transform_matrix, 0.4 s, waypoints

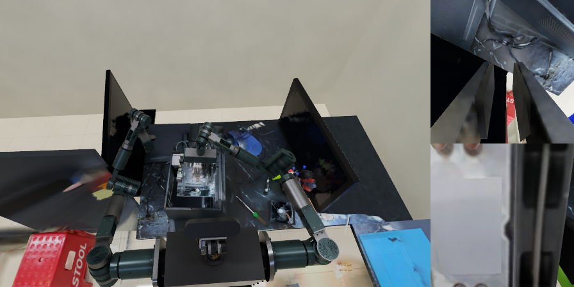R 463 44 363, 21 6 -98, -7 -99 -8, 67. L 583 326 342, 0 2 -100, -88 -48 -1, 14. Camera -122 2 1393, 56 -3 -83, -6 -100 0
right matrix: 0.975 -0.066 0.210 0.463 -0.080 -0.995 0.060 0.044 0.205 -0.076 -0.976 0.363; gripper: 0.067
left matrix: 0.480 -0.877 0.000 0.583 -0.877 -0.480 0.018 0.326 -0.016 -0.009 -1.000 0.342; gripper: 0.014

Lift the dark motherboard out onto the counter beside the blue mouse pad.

right matrix: 0.963 -0.150 0.225 0.558 -0.164 -0.986 0.042 -0.095 0.216 -0.078 -0.973 0.352; gripper: 0.028
left matrix: 0.479 -0.878 0.000 0.584 -0.878 -0.479 0.013 0.329 -0.011 -0.007 -1.000 0.342; gripper: 0.013
